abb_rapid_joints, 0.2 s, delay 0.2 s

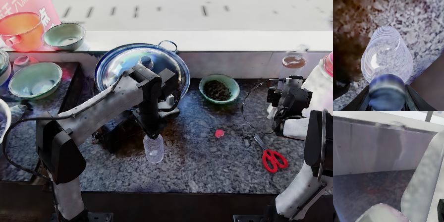R joints -14 104 46 48 12 -13, 476 -464 160, 88 -43 -18, -39 -89 25, 97. L joints -43 108 105 -87 0 9, 255 74 181, 0 -1 -100, -79 -62 1, 34. Camera -116 9 791, 60 2 -80, 2 -100 -1
T_ROB_R: MoveAbsJ [-14.0,104.1,45.9,47.7,12.1,-12.8], vmax, fine, tool0;
T_ROB_R: g_MoveTo 97.1;
T_ROB_L: MoveAbsJ [-42.7,107.7,104.9,-87.1,0.3,9.4], vmax, fine, tool0;
T_ROB_L: g_MoveTo 33.7;

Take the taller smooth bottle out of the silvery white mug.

T_ROB_R: MoveAbsJ [-14.4,108.6,48.8,49.6,11.2,-14.1], vmax, fine, tool0;
T_ROB_L: g_MoveTo 24.8;
